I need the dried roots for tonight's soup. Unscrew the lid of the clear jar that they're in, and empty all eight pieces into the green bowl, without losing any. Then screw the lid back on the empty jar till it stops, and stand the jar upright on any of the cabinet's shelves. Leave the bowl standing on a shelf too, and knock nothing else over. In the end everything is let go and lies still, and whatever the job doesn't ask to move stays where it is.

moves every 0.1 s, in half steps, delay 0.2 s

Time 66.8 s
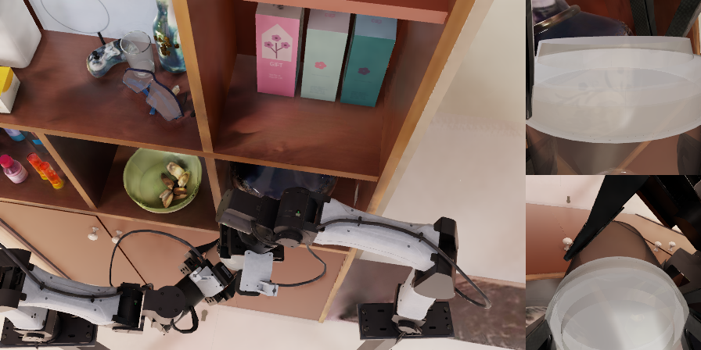C563 R489751335460591507408461493076 L487762338567515572565534432075

R496506497
R496506497
R496506497
R496506497
R496506497
R496506497
R496504497
R496504497
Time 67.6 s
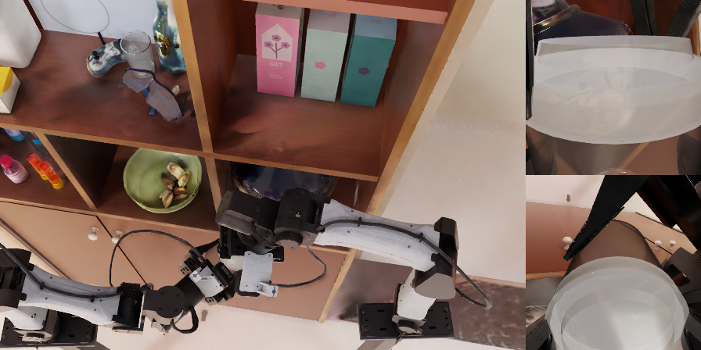C563 R489751335460591508408461493076 L487762338567515572565534432075

R496504497482534501490
R496504497467566505490
R496504497454594507490
R496506497448606508490
R496504497446614510490
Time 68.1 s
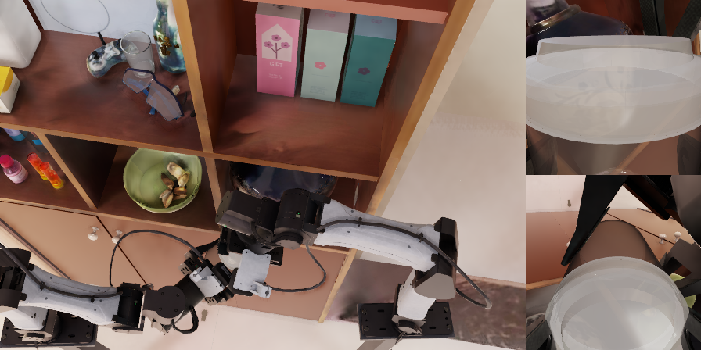C563 R489751335460591508410459518076 L487762338567515572565534432075

R496504497444616510490
R498504500444620510490
R496502499442622509490 L498496502
R496502501452600509490 L498494502
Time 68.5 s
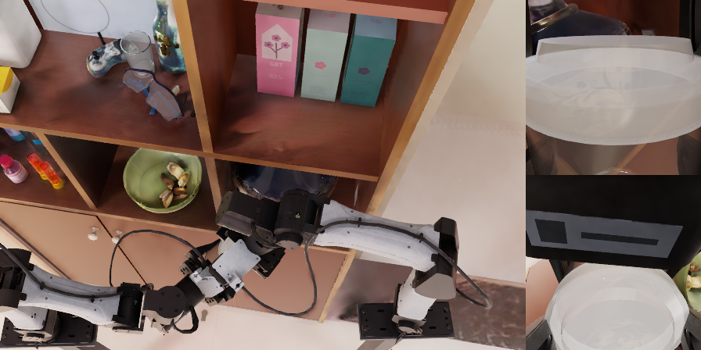C563 R489752335460591508436467570076 L487763338568516572564534432075

R493500503463578506490 L498496502
R493500503473558506490 L495496503
R493500503477548505490 L495496503
R493500505481542503490 L495496505
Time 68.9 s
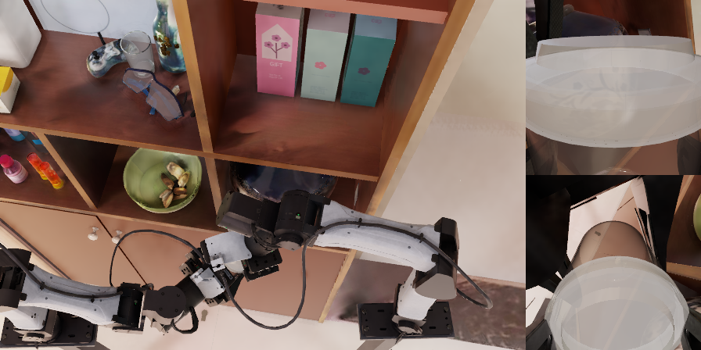C563 R490752334461592507469479593076 L488763337569516571563535431075

R493500505481538503490 L495496505
R491500505483536504490 L493496505
R491500507483534504490 L493496507
R491502507483534504490 L493496507
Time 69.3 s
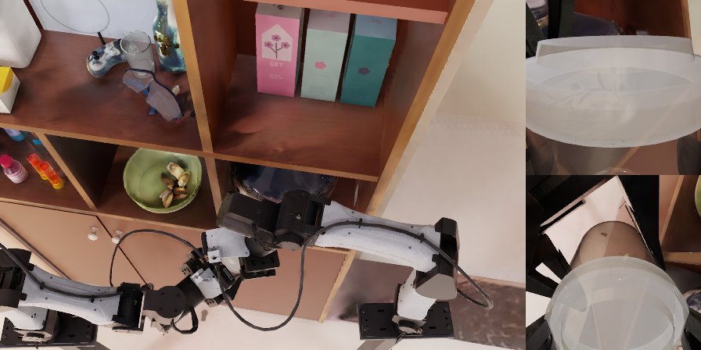C563 R490752334461592507482484597076 L488763337569516570563534430075

R491500507483536506490 L493496507502494498490
R489500506483534506490 L491496509502492498490
R500500500500500500490 L488496510502492500490
L488496512502490500490
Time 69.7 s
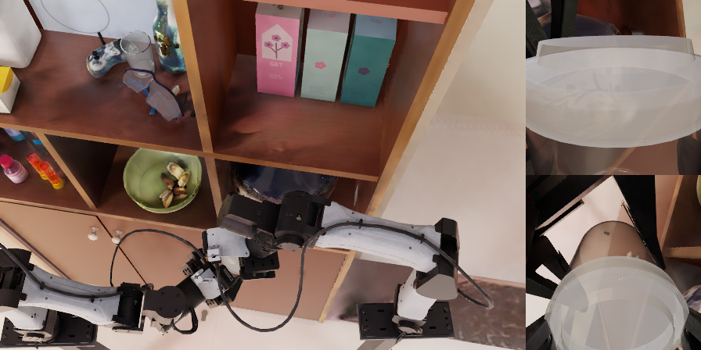C563 R491752333462592507484486598076 L489763336571516568561533428075

L488494512502490500490
R499500504 L488494512502490500490
R499500504498502500522 L488494512502490498490
R499500504498502500522 L488494512502490498490
R499500504500502500519 L488494512502490500490
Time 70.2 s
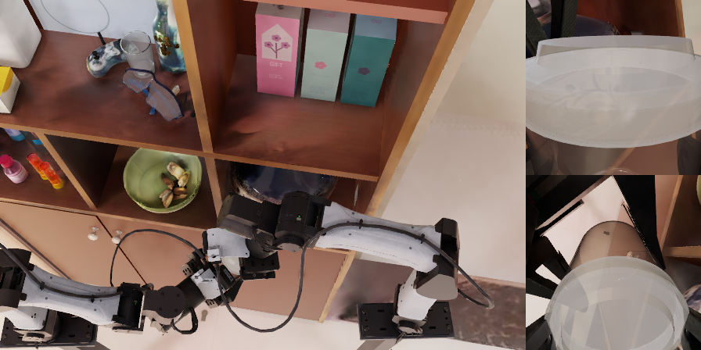C563 R491752334462592507484486598078 L488763336571516569562533429075

L488500510502492502490
R501500504 L491500509502494502490
R502500502 L491500509502494502490
L491500509502494502490
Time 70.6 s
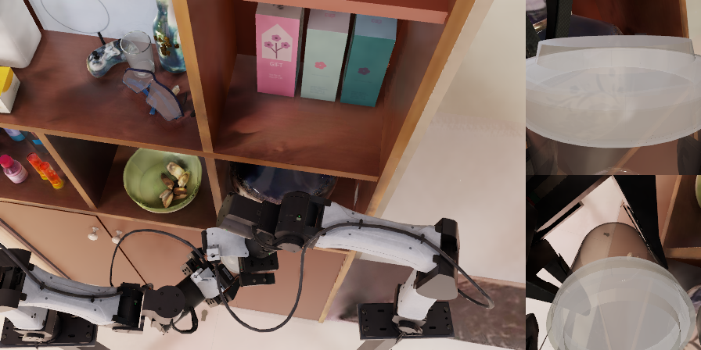C563 R490752334461592507485486598097 L488762337570515570563533430075

R514482500 L491500509502494502490
R525462498 L491500509502494502490
R541440494 L491500507502494502490
R544414492501500508500 L491500507502494502490
R550404493502500512500 L493500505
R533422495502500512500 L474490512502492502490
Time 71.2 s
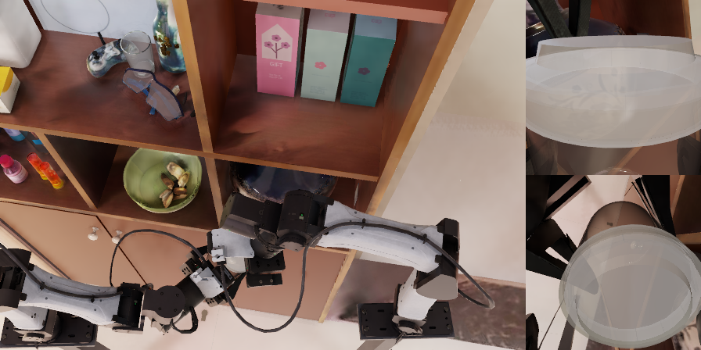C563 R497748332466594506484488598097 L488762337569515571564533431075

R516446500502500512500 L457480520504488503490
R506468501501500508500 L437462527504484499490
R506478501 L426458531504480499490
R506478503 L420466534504478503490
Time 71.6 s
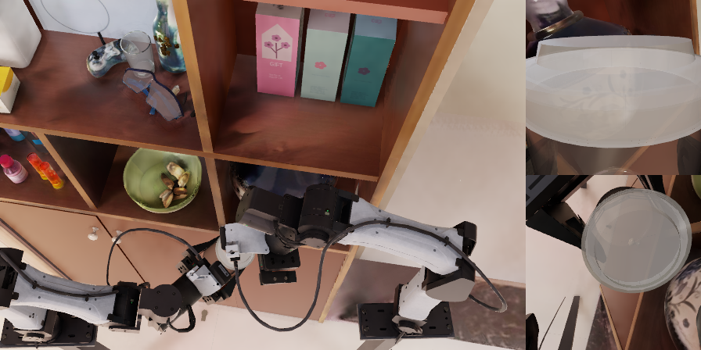C563 R500742332463593507485487598097 L484756338567513573567532433075

R506478503 L437490529503482507490
R506478503 L441486528502484502490
R506478501 L441482528502484502490
R504478501 L437468531502484500490
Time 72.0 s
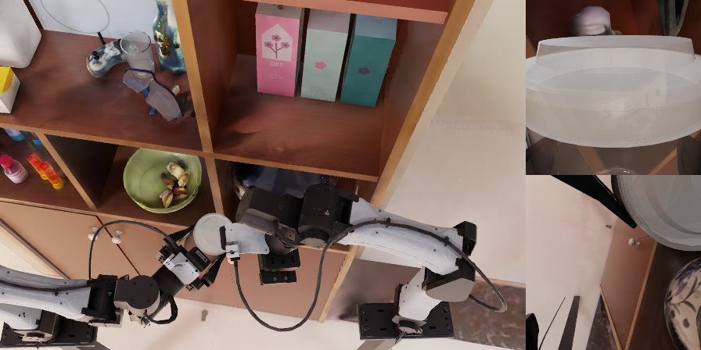C563 R500742332463593507485487598097 L476747341562509578573530439075

R504478501 L450478525502486500490
R504478503 L454472521502488498490
R504478503 L456464522502490498490
R506478501 L448444524503490492490
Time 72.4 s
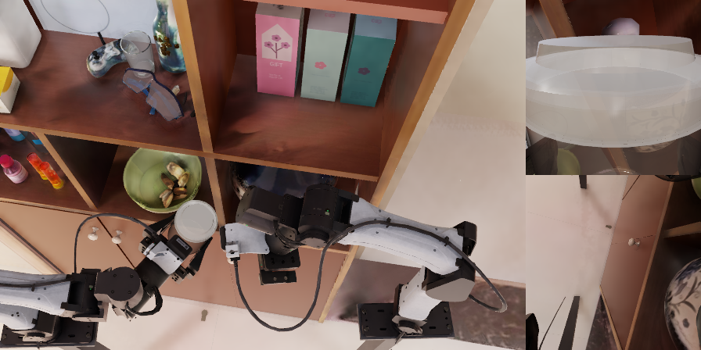C563 R500742332463593507485487598097 L468740345558507582577528443075

R504480501 L461450520503492492490
R504480501 L463446517501492492490
R504480501 L461446516503494494490
R504480503 L453434519501494490490
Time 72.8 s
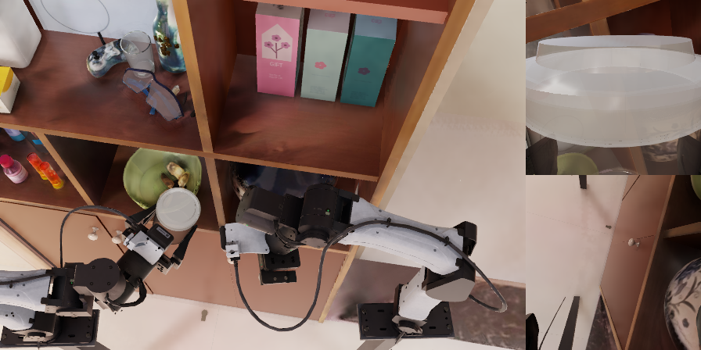C563 R500742332463593507485487598097 L462731347555503583580525446075

R506480503 L463444517501494490490
R504484501 L463446515501496490490
R504486501 L461450516503496494490
R504486501 L453440517503496492490
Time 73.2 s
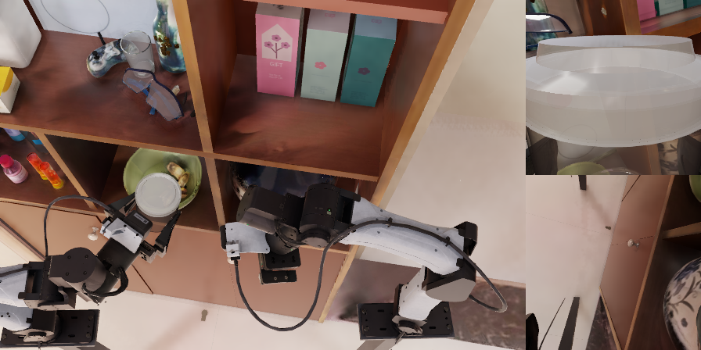C563 R500741332462592507485486598097 L455721349552499585584520449075

R504486501 L466448511503498492490
R504486499 L466450513503498492490
R504486499 L463454517503498494490
R502488500 L455444519503498492490
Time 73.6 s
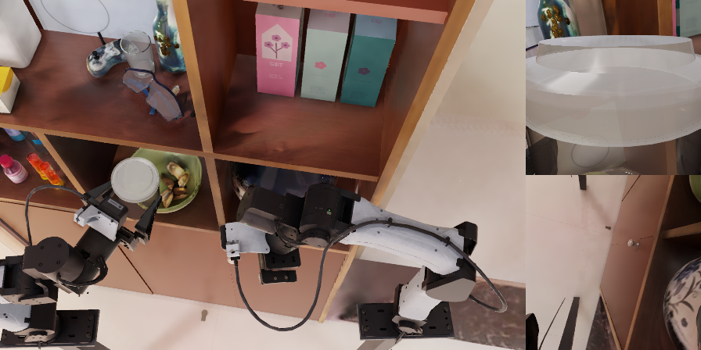C563 R500741332462592507485486598097 L447711352549495587587515453075

R502490500 L468454513503500492490
R502490500 L467456515503498492490
R502492500 L466462523503494496490
R502492500 L455452530503492494490
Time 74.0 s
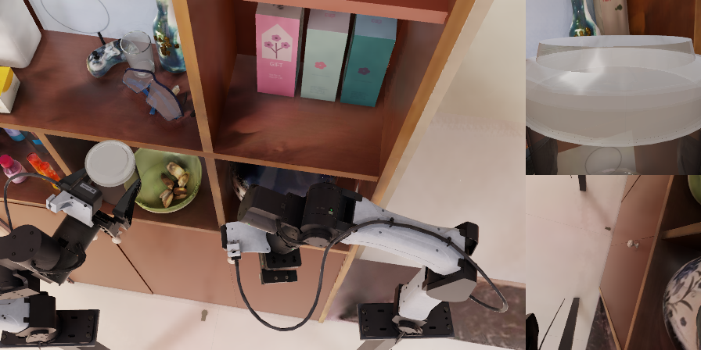C563 R500740332462592507485486598097 L439702355545491589589511456075

R502492500 L467460519503496494490
R502492500 L468464525501494494490
R502492500 L466470535501488496490
R502492500 L461466547499484494490
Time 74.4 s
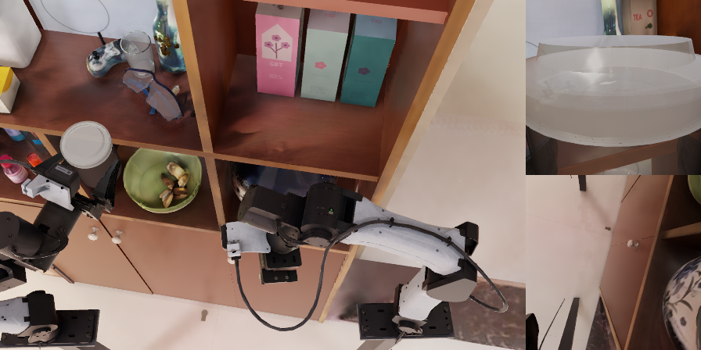C563 R500740332462592507485486598097 L429694361536487592593508465075

R502494500 L463474557499482494490
L466484566497482493490
L478498567494484497490
L481506570492484499490
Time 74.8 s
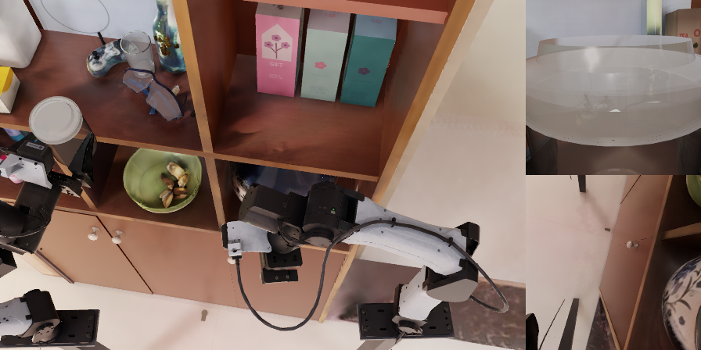C563 R500739332461592507485486598097 L419688368522484596598504479075

L479508574492484497490
L476514575492484497490
L473514575492486497490
L473512573493488495490
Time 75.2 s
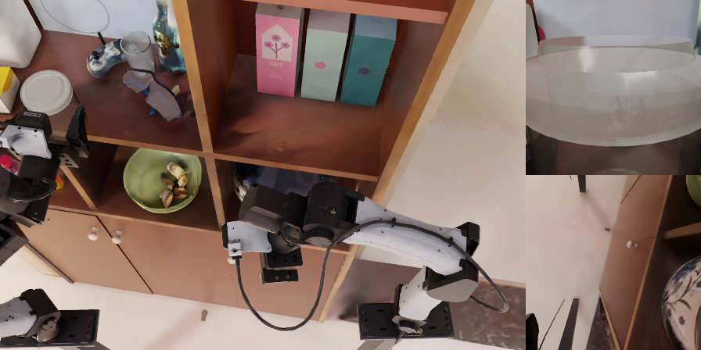C563 R500739332461592507485486598097 L413689381508488599600504493075

L484510554495494495490
L495516548497498495490
L499518546
L502518539496502497490
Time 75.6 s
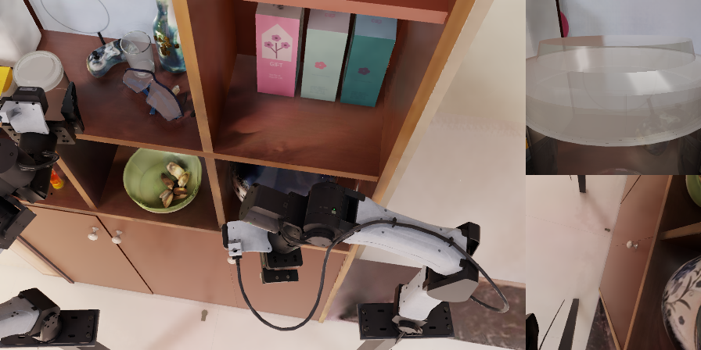C563 R500739332461592507485486598097 L408690390499490600600503501075

L509532532494504499490
L510536526496504497490
L508542528
L510552526492504501490
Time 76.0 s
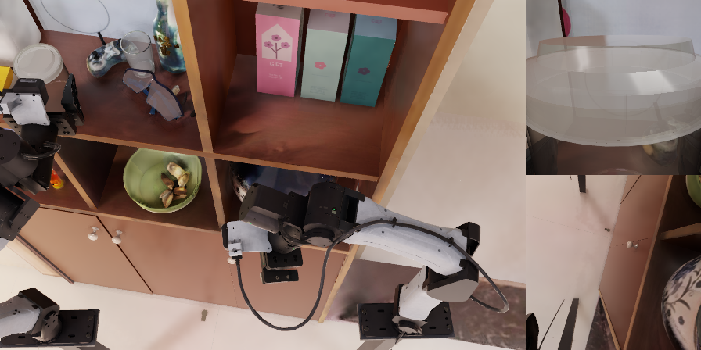C563 R500739332461592507485486598097 L407689393498488599600501502075

L512560526487504504490
L511558524490504502490
L511560524490504502490
L511558522490502502490
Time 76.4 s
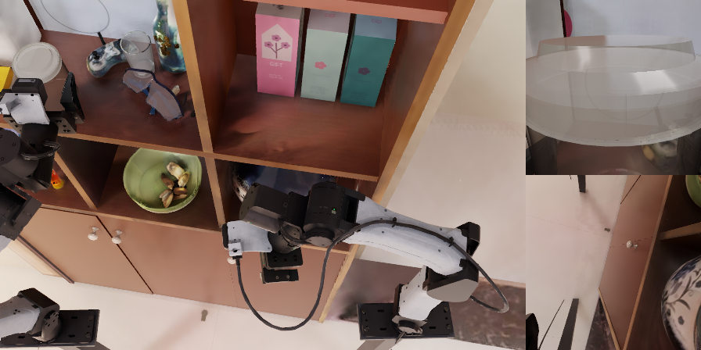C563 R500739332461592507485486598097 L407691395498488599600500502075

L509556518491502503490
L507554517491502503490
L508554515490502502490
L506544513491502503490
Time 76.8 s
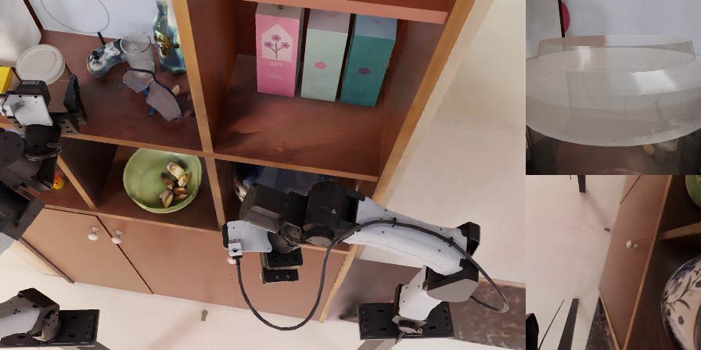C563 R500739332461592507485486598097 L408695396499489599600501502075

L506538511492502501490
L506538511492502501490
L506538511492502501490
L506538511492502501490
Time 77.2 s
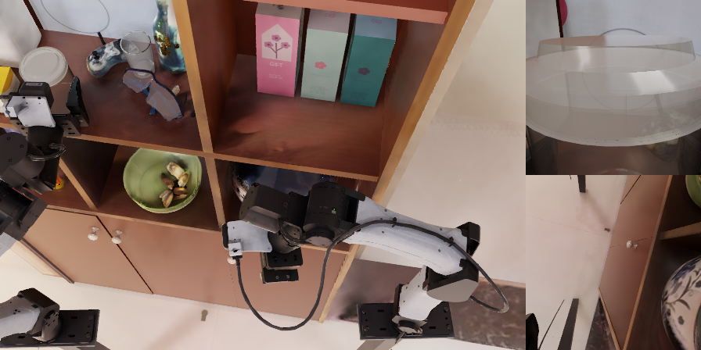C563 R500739332461592507485486598097 L408696396499489599600501501075

L506538511492502501490
L506538511492502501490
L505530509494502501490
L503516507
L501510506
L501506504
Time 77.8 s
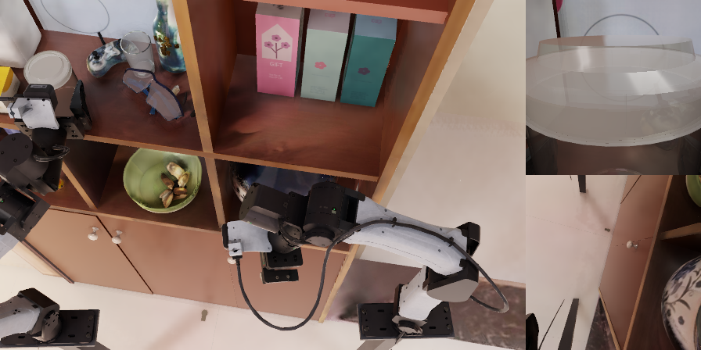C563 R500739332461592507485486598097 L408699397499492600600501501075

L501508504
L501506504
L501508504
L501506504
L501506504
L501506504
L501506504
L501506504
L501506504
L501506504
L499506504
L500506502
L500504502
L502506502
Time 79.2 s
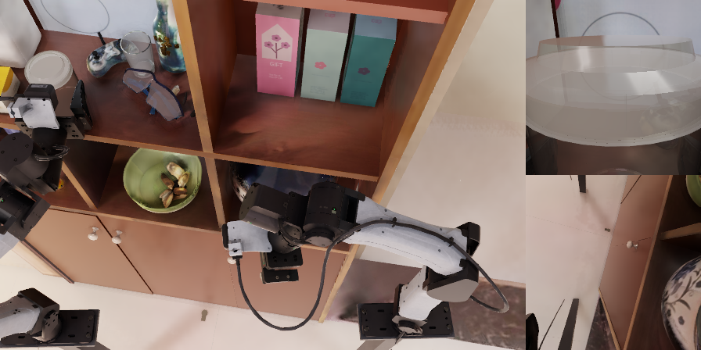C563 R500739332461592507485486598097 L408699397500492600600501500075

L502506502500500502523
L502506502500500502523
L502506502498500502520
L500504502
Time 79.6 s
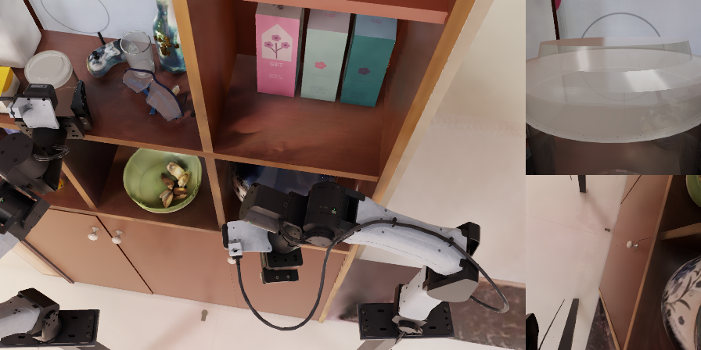C563 R500739332461592507485486598097 L408700397500491600600501500097

L500504502
hold
L501496482
L502490462
L498476435
L494462420
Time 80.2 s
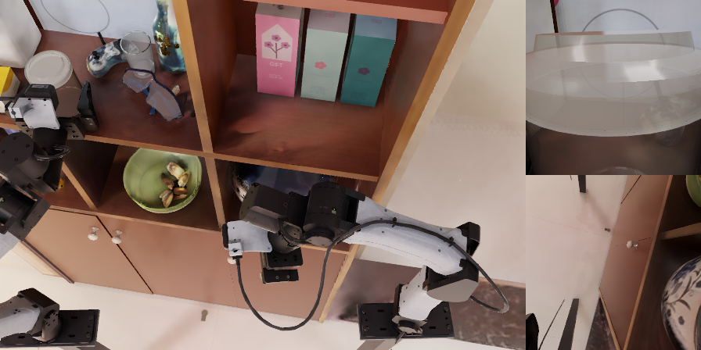C563 R500739332461592507485486598097 L409701396501494600600502499097

L487460423507494497500
L484468445504492499500
L485476455502492502500
L486478459502492502500
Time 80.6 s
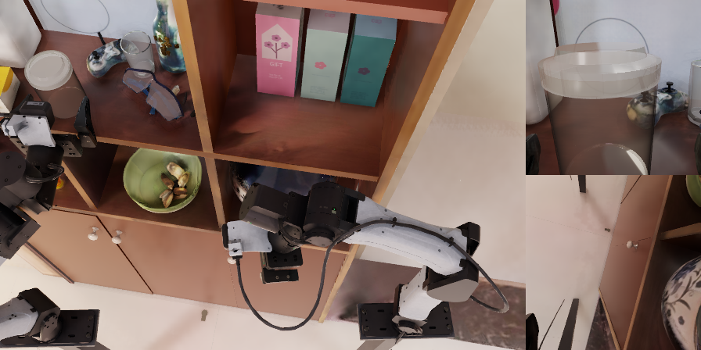C563 R500739332461592507485486598097 L410697385503492600600500497097

L486472459504494501500
L482470461504494501500
L483472467504494501500
L484472469504494501500
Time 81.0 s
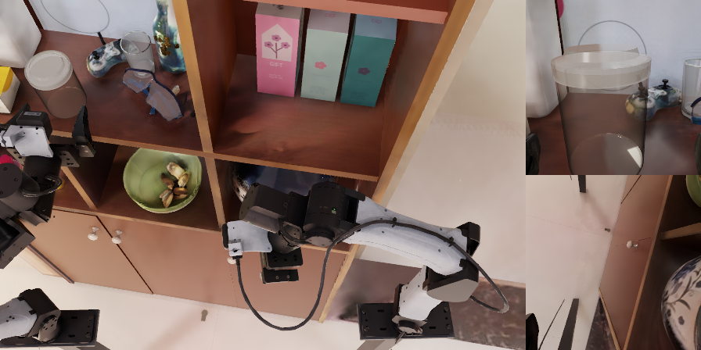C563 R500739332461592507485486598097 L410697380502493600600501498097

L486472472504494501500
L486472470504494501500
L484472471
L483474477
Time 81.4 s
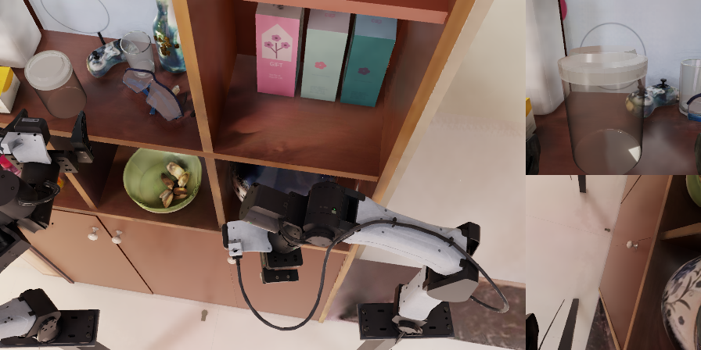C563 R500739332461592507485486598097 L410696378502493600600501498097

L482474483
L484476485
L486476486
L488476486
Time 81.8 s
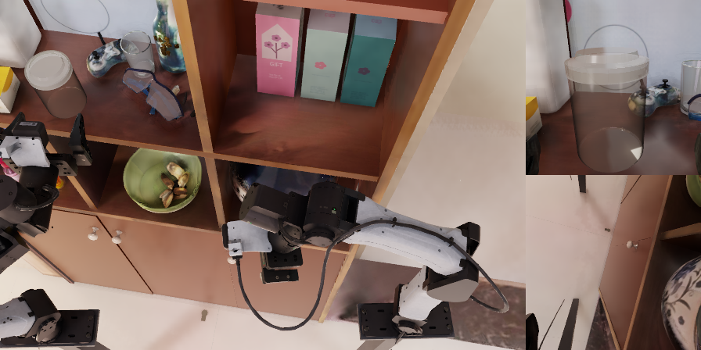C563 R500739332461592507485486598097 L410696376500492600600501500097

L488476486
L488476488
L488476488
L488476488
L488476488
L488476488
L490478488
L493484491
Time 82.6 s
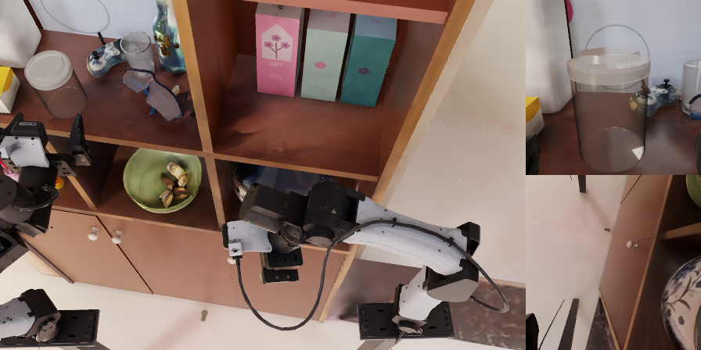C563 R500739332461592507485486598097 L409694376499492600600502501097

L499494496
hold
hold
hold
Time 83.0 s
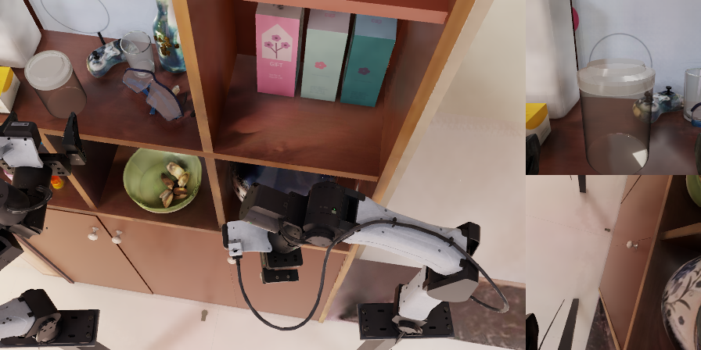C563 R500739332461592507485486598097 L408693375499491600600501501097

hold
hold
hold
hold
hold
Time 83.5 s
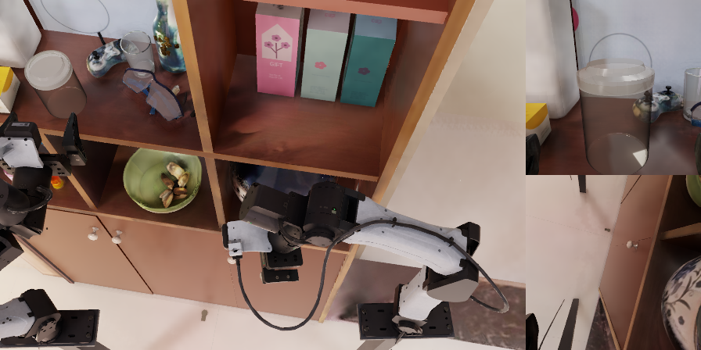C563 R500739332461592507485486598097 L408692375499491600600501501097

hold
hold
hold
hold
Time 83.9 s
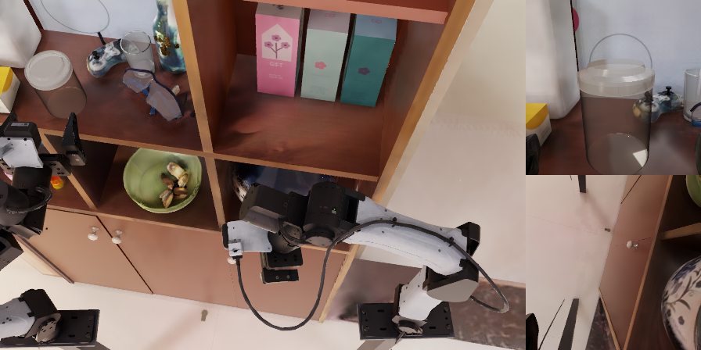C563 R500739332461592507485486598097 L408692375499491600600501501097

hold
